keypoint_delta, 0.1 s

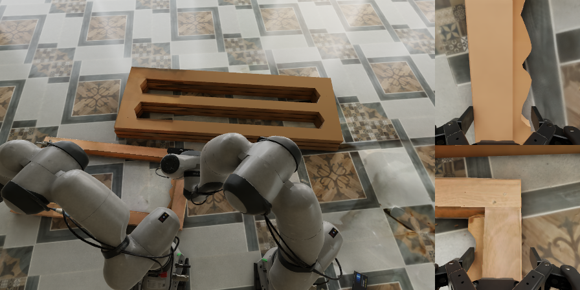R -135 1162 470, 4 96 29, 100 -1 -10, 89. L -830 1162 399, -1 100 -1, 99 1 -11, 89. Camera 1187, 2 88 48, 100 -2 0

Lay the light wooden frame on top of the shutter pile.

R494511504498498503498500503 L493506501504500504495500504
